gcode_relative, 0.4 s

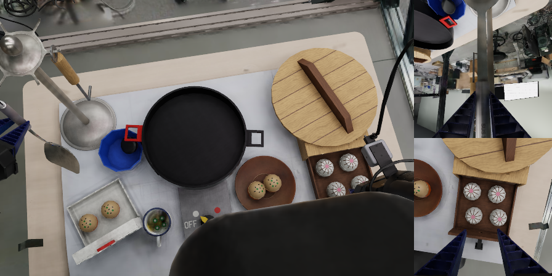R 199 -337 141, 31 6 -95, 19 -98 0, 52. L 395 325 334, 65 -42 -64, 55 84 1, 22. Camera 140 26 967, 26 -4 -96, -16 -99 0

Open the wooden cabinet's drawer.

T1 G91 G1 X0.0 Y0.0 Z0.0 A0.0 B0.0 C0.0 S53.1
T2 G91 G1 X11.6 Y4.4 Z-4.0 A-1.4 B-1.1 C0.0 S0.3
